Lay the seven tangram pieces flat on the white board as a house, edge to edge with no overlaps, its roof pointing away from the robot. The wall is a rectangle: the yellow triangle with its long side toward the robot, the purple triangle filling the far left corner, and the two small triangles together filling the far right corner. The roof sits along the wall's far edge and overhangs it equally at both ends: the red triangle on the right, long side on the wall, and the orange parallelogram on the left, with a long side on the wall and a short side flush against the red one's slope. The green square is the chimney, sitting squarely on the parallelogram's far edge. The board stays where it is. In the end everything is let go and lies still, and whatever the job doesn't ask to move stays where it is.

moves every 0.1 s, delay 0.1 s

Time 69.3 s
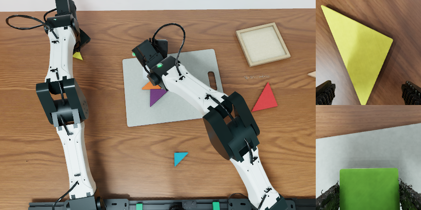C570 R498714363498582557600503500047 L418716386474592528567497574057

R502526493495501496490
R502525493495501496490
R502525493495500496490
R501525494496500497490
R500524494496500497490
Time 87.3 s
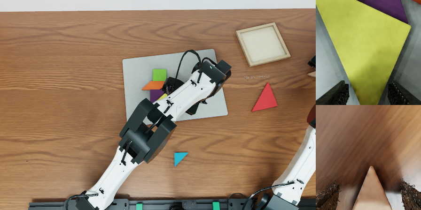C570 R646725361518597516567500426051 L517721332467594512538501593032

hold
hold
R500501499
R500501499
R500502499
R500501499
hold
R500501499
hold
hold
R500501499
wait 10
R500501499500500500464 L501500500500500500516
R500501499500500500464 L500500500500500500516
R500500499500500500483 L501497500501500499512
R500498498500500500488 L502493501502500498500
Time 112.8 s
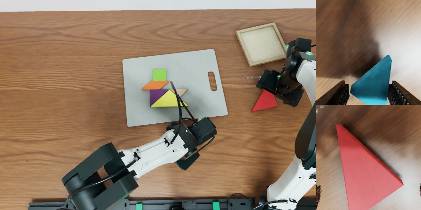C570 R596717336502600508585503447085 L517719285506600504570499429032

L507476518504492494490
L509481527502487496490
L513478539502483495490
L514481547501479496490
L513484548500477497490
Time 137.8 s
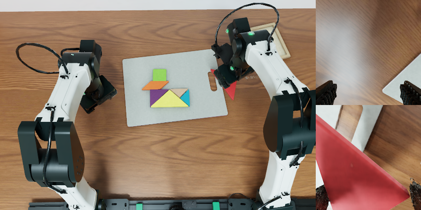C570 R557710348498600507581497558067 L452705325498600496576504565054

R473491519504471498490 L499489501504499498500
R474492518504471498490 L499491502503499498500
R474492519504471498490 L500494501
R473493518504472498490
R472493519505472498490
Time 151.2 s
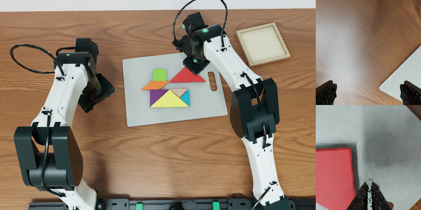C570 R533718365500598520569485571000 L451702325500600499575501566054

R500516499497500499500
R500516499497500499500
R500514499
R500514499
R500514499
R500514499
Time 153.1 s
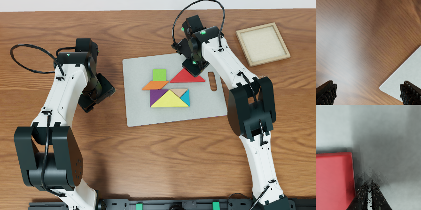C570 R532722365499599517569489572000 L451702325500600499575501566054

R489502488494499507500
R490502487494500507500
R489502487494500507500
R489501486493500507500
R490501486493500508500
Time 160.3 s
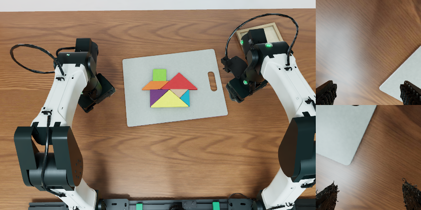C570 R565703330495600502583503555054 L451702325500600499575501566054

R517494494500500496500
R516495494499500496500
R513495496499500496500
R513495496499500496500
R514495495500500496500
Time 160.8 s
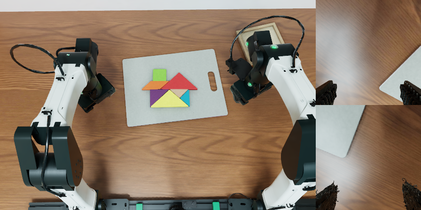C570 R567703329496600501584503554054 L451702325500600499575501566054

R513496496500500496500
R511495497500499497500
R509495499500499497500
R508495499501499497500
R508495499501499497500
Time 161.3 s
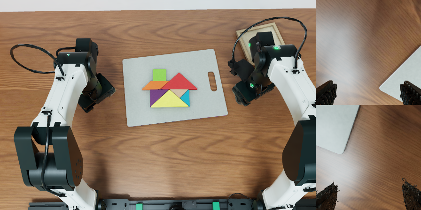C570 R569703328497600500585503553054 L451702325500600499575501566054

R507495499500499497500
R506496500
R504497501
R503497503
R501497503
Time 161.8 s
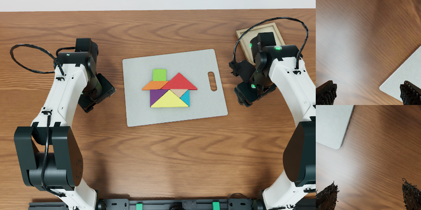C570 R571702327500600499584501553054 L451702325500600499575501566054

R500497503
R499497503
R499497504
R499498503
R499499502
hold
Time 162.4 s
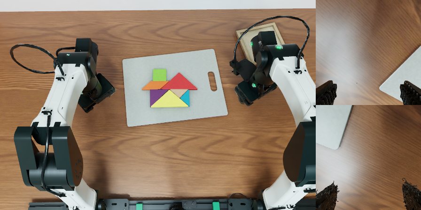C570 R571701328500600500584500554054 L451702325500600499575501566054

hold
hold
hold
hold
hold
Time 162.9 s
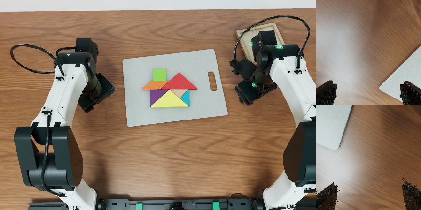C570 R571701328500600501584500554054 L451702325500600499575501566054

hold
hold
hold
hold
hold
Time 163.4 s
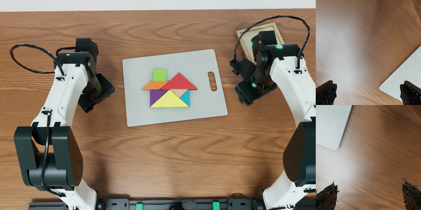C570 R571701328500600501584500554054 L451702325500600499575501566054

hold
hold
hold
hold
hold
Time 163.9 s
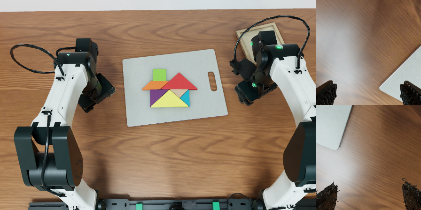C570 R571701328500600501584500554054 L451702325500600499575501566054

done
